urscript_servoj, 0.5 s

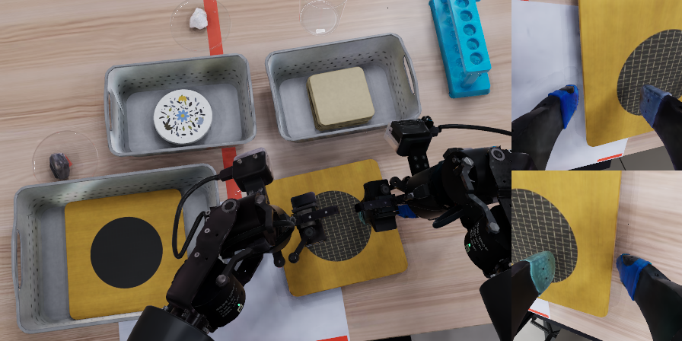R joints 8 30 -13 71 49 10 -70, 241 -193 34, 8 34 -94, 8 -94 -34, 50. L joints -11 8 35 68 -30 34 57, 234 -67 36, 14 -32 -94, 8 -94 33, 51. Camera 51 5 903, 30 -4 -95, -14 -99 0
servoj([0.1407, 0.5278, -0.2287, 1.2433, 0.8466, 0.1692, -1.2149]) # right
rq_move(119) # right
servoj([-0.1834, 0.1374, 0.6057, 1.1815, -0.5179, 0.6014, 0.9970]) # left
rq_move(118) # left

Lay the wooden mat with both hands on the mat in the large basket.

servoj([0.1527, 0.5130, -0.2411, 1.1911, 0.8283, 0.1892, -1.1808]) # right
rq_move(154) # right
servoj([-0.1890, 0.1389, 0.6121, 1.1218, -0.5593, 0.5823, 0.9405]) # left
rq_move(152) # left
